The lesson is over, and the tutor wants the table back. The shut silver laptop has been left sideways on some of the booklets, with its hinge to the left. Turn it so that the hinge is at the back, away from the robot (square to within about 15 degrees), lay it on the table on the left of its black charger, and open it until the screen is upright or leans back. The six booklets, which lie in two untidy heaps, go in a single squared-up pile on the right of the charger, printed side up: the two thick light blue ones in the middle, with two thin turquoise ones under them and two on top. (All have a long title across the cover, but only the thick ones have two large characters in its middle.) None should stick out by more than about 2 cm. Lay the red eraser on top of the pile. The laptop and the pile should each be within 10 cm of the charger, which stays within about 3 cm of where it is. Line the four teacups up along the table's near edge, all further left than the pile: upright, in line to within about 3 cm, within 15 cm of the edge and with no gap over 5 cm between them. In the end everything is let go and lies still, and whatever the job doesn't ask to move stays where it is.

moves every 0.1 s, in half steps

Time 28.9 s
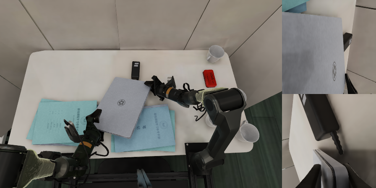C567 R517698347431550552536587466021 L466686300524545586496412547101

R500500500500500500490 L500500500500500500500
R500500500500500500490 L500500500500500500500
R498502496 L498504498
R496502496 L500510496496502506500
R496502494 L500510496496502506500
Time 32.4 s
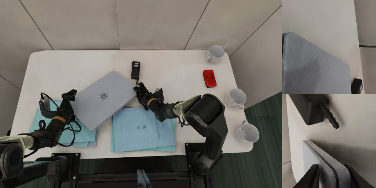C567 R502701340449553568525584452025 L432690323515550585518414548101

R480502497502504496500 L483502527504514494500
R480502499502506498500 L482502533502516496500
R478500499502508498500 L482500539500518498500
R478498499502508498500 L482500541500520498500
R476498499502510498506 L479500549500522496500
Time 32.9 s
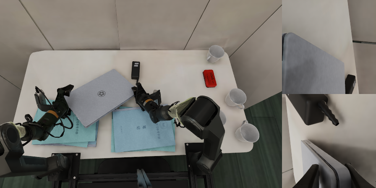C567 R500702340455554571521584450025 L428689329525547584518412544101

R472496501504512498500 L477502553500524496500
R470496500504514498500 L475502559500526496500
R470496502504514498500 L475502565498526494500
R470494502504514498500 L476502567498526494500
R470494504504514498500 L478502569498526494500
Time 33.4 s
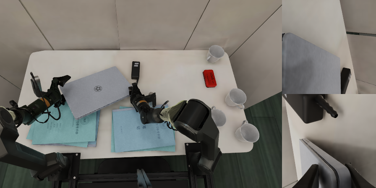C567 R496702341464555576514583446026 L423688341544544578521410538101

R470494504506516498500 L484504571502530504500
R470494506506518498500 L488506573507532514500
R472492508506518496500 L494510578511530521500
R473490513506518496500 L498514582513526523500
R475490513508518494500 L501518588515522523500
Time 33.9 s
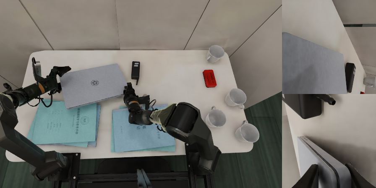C567 R490703342475555580505583444026 L420689355559544568534410528101

R475490513508518494500 L503520590515518521500
R477490511508520492500 L507520589515516521500
R477488509506520492500 L509518589515512521500
R478488507506518494500 L512514583513508519500
R480486505506516494500 L512514577513506519500
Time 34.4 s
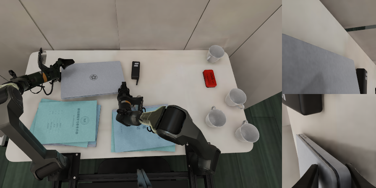C567 R485703344490554583498584445026 L419694371563544563548413513101

R482488503506512494500 L512512567511502517500
R484486503506510494500 L513510559509498515500
R486486501506506496500 L513506549507496512500
R490486501504504496500 L512502541507496510500
R492486500 L512498533506496508500
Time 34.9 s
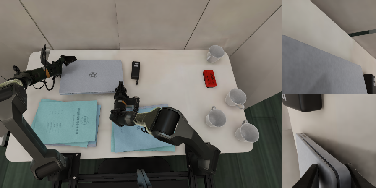C567 R483703345496554584496584446026 L419697376563546563552415510101

R494486500 L512496529506496508500
R496488500 L513494527506496508500
R496488500506500498500 L513494525506496506500
R496488500506500498500 L513496525506494506500
R496488500 L513494525506494506500
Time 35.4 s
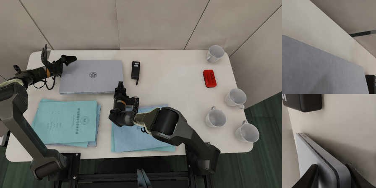C567 R483703345498554584496584446026 L420698378562547563553416510101

R496488500 L511492521506496506500
R494488500 L505490514
R492488500 L502490508
R492490500 L500490504
R492490500 L500492502
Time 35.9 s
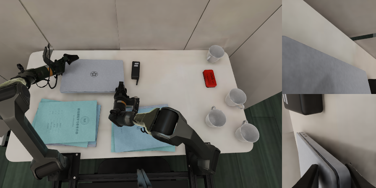C567 R484703345499553585495584447026 L421698380560547565555417509101

R492492500 L498494502
R492492500 L498494502
R492492500 L498494502
R494492500 L498494500
R494494500 L498496500
R494494500
R494496500
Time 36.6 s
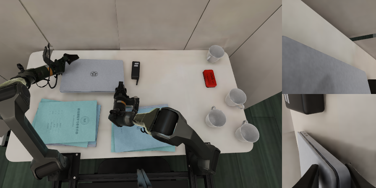C567 R484703345499553585496585447026 L421697380560547565555417509101

R494496500
R496496500
R496496500
R496498500
R496498500
R496498500
R496498500
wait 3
R498504500498498502514 L500502500500502500500
R498508502496498502505 L502502500500506500500
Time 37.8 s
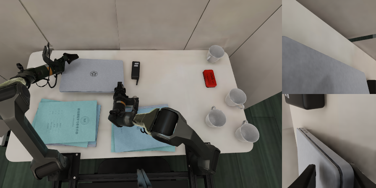C567 R482703344497553585499585447032 L421697380560546565555417508101

R504510508496500506513 L502508498
R515506517496504508510 L504520496
R521502525496504508524 L502532494492502500500
R524498529495504510518 L502538492490500501500
R528490534495506510525 L502542492490500501500
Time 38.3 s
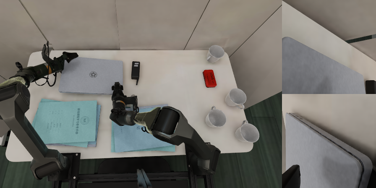C567 R478705344487557581506582443067 L421695381561545565556417505101

R530486536495508510517 L502544494490498501500
R532486536493508510523 L500548494488498501500
R530488536493508510516 L500550494488498501500
R528494530494510508510 L502544496490498501500
R531500526494514508500 L502540494490498501500
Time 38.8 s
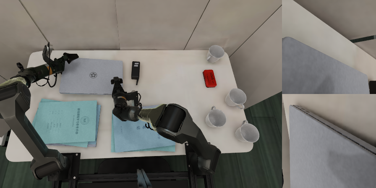C567 R477702346481559578510581442098 L420698381560547565556418507101

R533502524494516508500 L500538492490500503500
R535504520493520510500 L499536490490502505500
R539506516489522509500 L493538488489502509500
R541508512488522507500 L487540483489502511500
R544510506488522507500 L481540481487502513500
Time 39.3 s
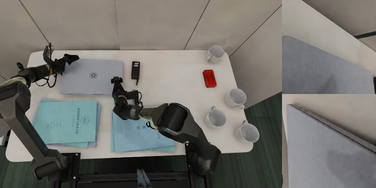C567 R477702346480561576511579439099 L420699380560549563559420507101

R548512505488522505500 L475536483489500515500
R550512503490522505500 L467534484489496513500
R550512499490522505500 L459530486489490511500
R550514499492522506500 L455526488491486510500
R552514499492524504500 L449528487490484507500
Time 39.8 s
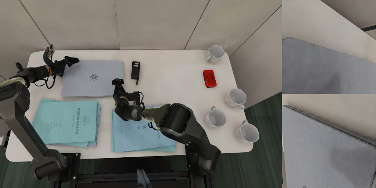C567 R479701343479564574511577437099 L419701378559554560563423507101

R554512497492524506500 L445528485490484507500
R561526491492524502500 L445528483490484505500
R563528489490524501500 L445522483492484506500
R561524491492524502500 L445516485494484504500
R558510495492522504500 L453498483496486504500
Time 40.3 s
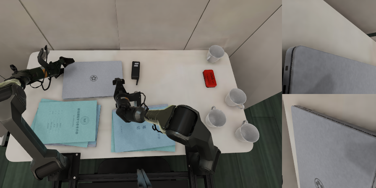C567 R480696340477562575509578438099 L413700376555555563563424511101

R558502497494522504500 L461486482498488504500
R556502499494522504500 L471478480500490502500
R556506501492522502500 L477504477492492502500
R554522503490522499500 L481544475484490499500
R554536503488522497500 L479566475480490499500
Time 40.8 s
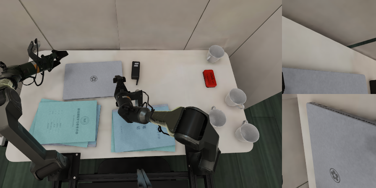C567 R481688339475559576508580440099 L411684377554548569565424502100

R552546503488524497500 L479578477478490499500
R552548503488524499500 L479580477478490499500
R552548505488524499500 L481578479478490499500
R552548505488524499500 L481578479478490499500
R542540504490520499500 L481570483480490499500
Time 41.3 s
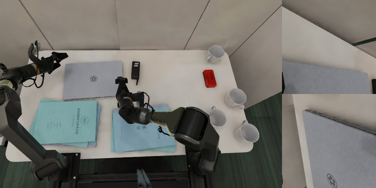C567 R484690339479561576505578438099 L409689375553551568564424507100

R530532506492514500500 L485552487484492501500
R518520505496508500500 L492530494490496501500
R508510502 L496510498
R500504500
hold
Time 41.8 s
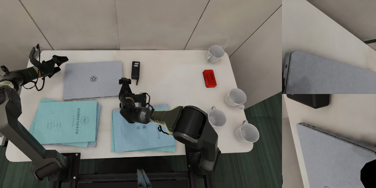C567 R487693340483563575502577436099 L408694374551555566564424513100

hold
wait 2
R480494499500492502500 L484494507506496508500
R462490498502486506500 L465488514511490517500
R416480492501472514500 L421474526524476539495
R376470487503458522500 L386456536533466558495
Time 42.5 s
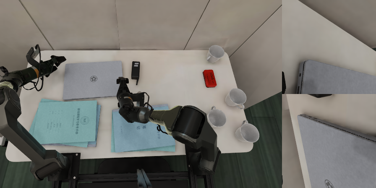C567 R481692340476562575504578437099 L401694376540556573572432513097

R355462478501446528494 L374446529530462574494
R347458470501442528494 L377444515522462581500
R354456462499438524495 L398456495504468580494
R362458461499438520500 L417464480492472580500
R378460453497436514495 L438478455474480571494
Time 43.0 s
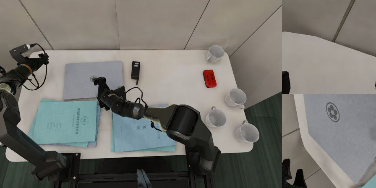C567 R453685333439555557516579440091 L377687376489560579593479529087

R392464452498434508500 L449490435462484566500
R409474443498430498494 L449504401449484551495
R419482434501424490500 L449508397452486543500
R451490449499446490500 L465510410457492526500
R470506432499446478495 L466516378445492511495
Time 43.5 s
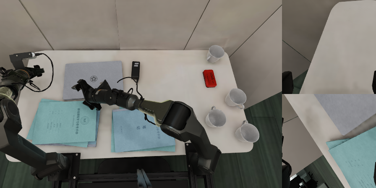C567 R437682322422557524542577452083 L367690357461574554591521537081

R474514417502438470495 L463524336434490500495
R488528387506426454493 L475532294427492486494
R505540368511422443495 L488532277425492472500
R531546373518430431493 L531522295438504455495
R550546392526438423495 L568514313449510441500
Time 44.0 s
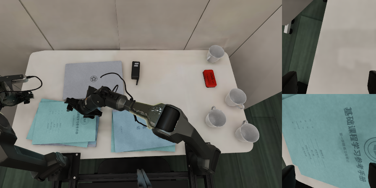C567 R438689300442581494581557487072 L365696314475596510593522529072

R569534446530458425494 L614496360468528432495
R579524488532476430500 L644484397484540425500
R561530511523490449500 L623498442497536440500
R543538516514498467500 L594518473502528456500
R522536509507500482500 L551528491503514478500
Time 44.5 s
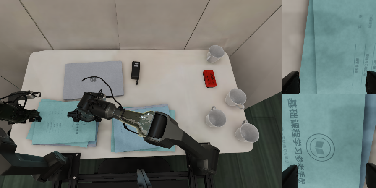C567 R449698298477597502597523508067 L388697297516599499598484508068

R510528503503500490500 L520530499504506492500
R504512500 L504522502
L498512506
R500492498 L498504506
R498490498 L502502504
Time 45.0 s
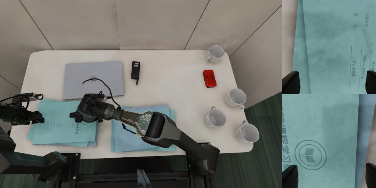C567 R450702298480598503598520508067 L389699296518598500598482507068

R498490498 L502504504
R500492496 L502504504
R502496496 L500502504
hold
hold
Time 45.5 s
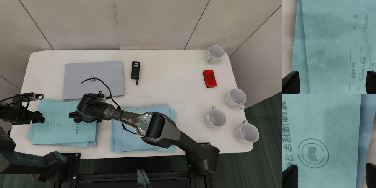C567 R450701298480598503598520508067 L389700297518598501598482507068

hold
hold
hold
R498510500498500500500 L502512502
R498522500498500498500 L502526502
R496534502498500496500 L504538502
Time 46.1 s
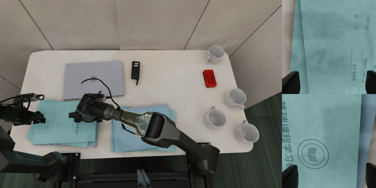C567 R450701298480598503598520508067 L390701297519598501598481507068

R496544502496502494500 L504544504
R498540500 L504536504
R500534500 L504530502
R500524500 L504522502
R498520502 L506518500
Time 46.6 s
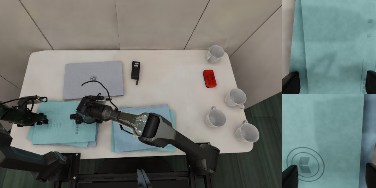C567 R450707298483599502598517507067 L389709297518598501598482508068

R498516502 L504510502
R498512502 L506510500
R498510502 L506510500
R498508502 L506510500
R498508502 L508510500
R498508502 L508510500
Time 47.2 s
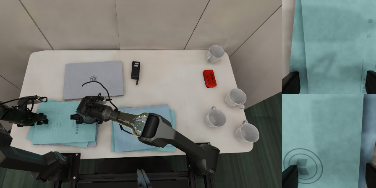C567 R450708298484599502598516507067 L389709297518598501598482508068

R498506502 L506510500
R500506502 L506510500
R500504502 L506510500
L506510500
L508510500
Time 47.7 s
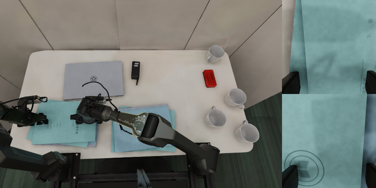C567 R449709298483599502598517508067 L389709297518598501598482508068

L506510500
L506510500
L508510500
R494498498 L502504500
R488494497500500502500 L498498500
R484494497 L500500500
R484494497502500504500
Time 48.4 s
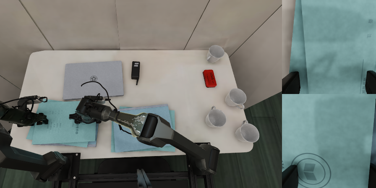C567 R448709298482598502598518507067 L389709297518598501598482508068

R484492495 L506500500498504498500
R484488493502498504500 L514500501
R481488489502498506500 L516500499496504496500
R477488487502498508500 L520500497496504494500
R473486487501496510500 L522500495496504492500
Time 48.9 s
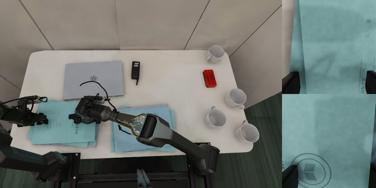C567 R447709298482598502598518507067 L389709297518598501598482508068

R471484488503496512500 L524500493494504492500
R475484489503498510500 L524500493494504492500
R478486491502498508500 L524500495494504492500
R482486491502498506500 L524500495494504492500
R482486491502498506500 L524500493494504492500
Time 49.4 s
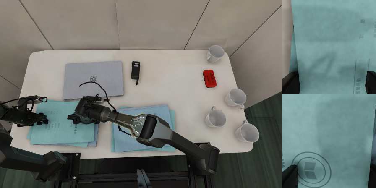C567 R446709298480598503598520507067 L389709297518598501598482508068

R482486491502498508500 L524500495494504492500
R482486491502498508500 L524500495496504492500
R482488491502498508500 L522500495496502492500
R482486493502498508500 L520500493496500492500
R482488493502496506500 L520500493496500492500
R484488493502496506500 L520500493496500492500
R484488493502498506500 L518500493496500494500
R484488493502498506500 L518500493496500492500
R484488493502498506500 L518500493496500492500
R484488495502498506500 L518500493496500494500
R484488495500498508500 L518500493496500494500
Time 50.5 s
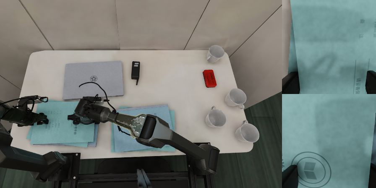C567 R446709297481598503598519507067 L390709297518598501598482507068

R484488495500498508500 L518500493496500492500
R484488495502498508500 L518500493496502492500
R484488495502498508500 L518500493496502494500
R484490495500498506500 L518500493496500494500
R484490495500498506500 L518500493496500492500
R486488495500498506500 L518500493496500492500
R484488495502498506500 L518500493496500494500
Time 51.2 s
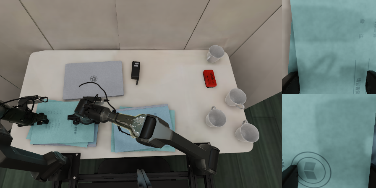C567 R446709297481598503598519507067 L390709297518598501598482507068

R484490495502498506500 L518500493496500494500
R486488495500498506500 L518500493496500492500
R484486495500498508500 L518498493496502492500
R486484495502498508500 L518496493496500494500
R486482495502498508500 L518494493496500494500
R486476495502498508500 L518490493496500492500
R484472497502498508500 L518486493496500492500
R486462497501498510500 L516476493496500494500
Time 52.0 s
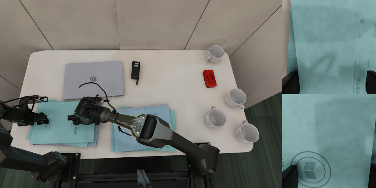C567 R446709297481598503598519507067 L390708297518598501598482506068

R486452497501498510500 L516468493496500494500
R488442497501500512500 L514458495
R488438499503500512500 L512452495
R488444499503500512500 L512458495
R488454499501500510500 L512468495
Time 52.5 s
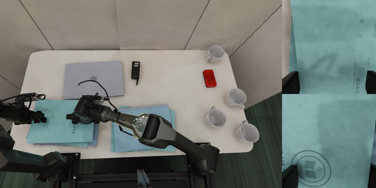C567 R446703297479598504598521508067 L390702297519598500598481505068

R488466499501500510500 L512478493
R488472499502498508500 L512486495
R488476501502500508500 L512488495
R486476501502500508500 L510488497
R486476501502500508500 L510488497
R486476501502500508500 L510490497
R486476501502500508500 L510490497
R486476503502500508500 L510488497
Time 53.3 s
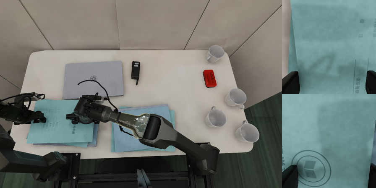C567 R447702296479598504597521508067 L390701297520598499598480505068

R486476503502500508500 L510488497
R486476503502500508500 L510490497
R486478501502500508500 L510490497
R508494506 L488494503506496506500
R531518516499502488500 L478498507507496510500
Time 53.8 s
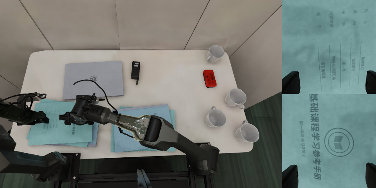C567 R440695294468595504594531510067 L395699296525597497597475506068

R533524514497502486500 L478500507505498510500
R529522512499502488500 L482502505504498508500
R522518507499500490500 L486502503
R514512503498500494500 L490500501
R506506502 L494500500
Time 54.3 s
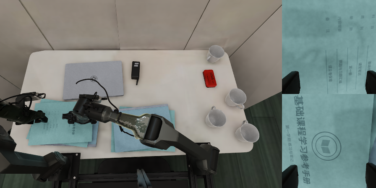C567 R443697296472596504596527509067 L393700297522598499597478506068

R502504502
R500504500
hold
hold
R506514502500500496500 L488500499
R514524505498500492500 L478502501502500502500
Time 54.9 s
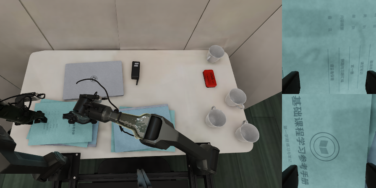C567 R444698296473596503596527509067 L392700297522598499597478507068

R516536507499500490500 L462504500504500504500
R516546507499500488500 L452508501
R510546505499500490500 L458520502502502502500
R502540502498500494500 L468530500
R496526504 L484538501
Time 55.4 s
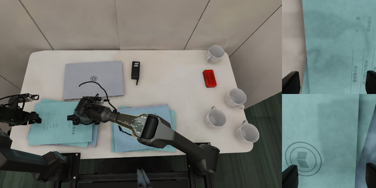C567 R446707296480598502598520508067 L385701296519598501598481508068

R494516504 L492540502
R492512504 L500536502
R492510504 L506532500
R494506504 L510528499
R494504504 L510526499
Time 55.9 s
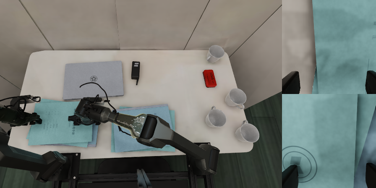C567 R447709296482598501598518508067 L383707297517598501598483507068

R492504504 L510520499
R492504504 L510514499
R494504504 L512510497
R494504504 L512510497
R494504502 L512510499
R494504502 L510508499
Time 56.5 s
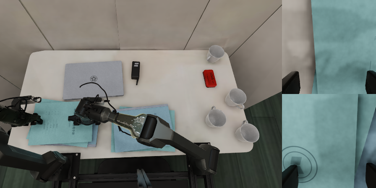C567 R447709296482598501598518508067 L383709297518598501598482507068

R494504502 L508508498
R494504502 L506504498
R494502502 L504502498
R496502502
R498504500
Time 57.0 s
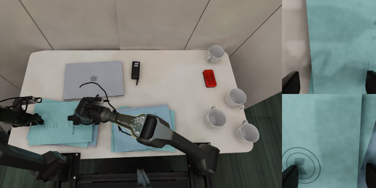C567 R446709297480598502598519508067 L384709296519598501598481507068

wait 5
R502494500
R502486500
R498488500
R492490498502500502500
R490490495
R488490495502500502500
